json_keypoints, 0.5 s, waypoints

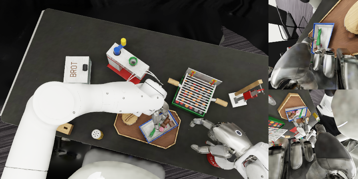R 358 -152 211, -23 66 -72, -95 -31 1, 59, tips -49 -66 203, -45 -136 202, -17 -80 100, 3 -81 93, 21 -87 83. L 371 -33 62, -68 -14 -72, 73 -13 -67, 27, tips -35 85 197, -33 120 198, -12 80 100, 7 81 93, 26 87 83. Camera 251 30 972, 25 9 -96, 33 -95 0
{"right": {"points": [385.8, -231.0, 297.4, 396.2, -139.5, 210.8, 320.8, -164.4, 211.9], "thumb": [-48.9, -66.4, 202.8], "index": [-44.9, -135.9, 202.5], "middle": [-17.2, -80.0, 99.7], "ring": [3.1, -81.3, 93.5], "little": [21.3, -87.0, 82.9]}, "left": {"points": [453.0, -16.1, 147.9, 388.2, -36.2, 46.2, 353.9, -29.9, 77.6], "thumb": [-34.9, 84.7, 197.3], "index": [-33.3, 119.6, 197.7], "middle": [-12.5, 79.7, 100.4], "ring": [7.4, 81.5, 93.4], "little": [25.6, 87.2, 82.6]}}

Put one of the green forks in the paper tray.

{"right": {"points": [386.0, -231.1, 297.4, 397.3, -139.4, 210.7, 320.1, -164.9, 211.7], "thumb": [-48.8, -66.7, 202.8], "index": [-44.7, -135.4, 202.5], "middle": [-17.1, -79.9, 99.8]}, "left": {"points": [482.1, -9.1, 195.6, 418.1, -29.8, 93.2, 382.0, -23.2, 126.4], "thumb": [-34.8, 85.0, 197.2], "index": [-33.1, 119.2, 197.6], "ring": [7.5, 81.3, 93.5]}}
